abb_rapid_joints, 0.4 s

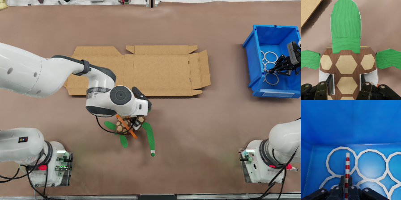R joints -13 21 -16 -128 41 125 -146, 452 -672 50, 0 50 -86, 100 -5 -3, 7. L joints 7 12 -71 -148 33 150 -45, 164 119 80, 0 0 -100, -74 -68 0, 47. Camera -96 21 1036, 36 0 -93, -1 -100 0
T_ROB_R: MoveAbsJ [-13.3,21.1,-16.2,-127.9,41.1,124.9,-146.0], vmax, fine, tool0;
T_ROB_R: g_MoveTo 7.2;
T_ROB_L: MoveAbsJ [6.6,11.8,-71.4,-148.2,32.6,150.4,-44.6], vmax, fine, tool0;
T_ROB_L: g_MoveTo 46.6;

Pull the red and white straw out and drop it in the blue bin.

T_ROB_R: MoveAbsJ [-13.6,22.2,-15.6,-126.8,43.3,126.0,-147.0], vmax, fine, tool0;
T_ROB_R: g_MoveTo 30.4;
T_ROB_L: g_MoveTo 7.0;
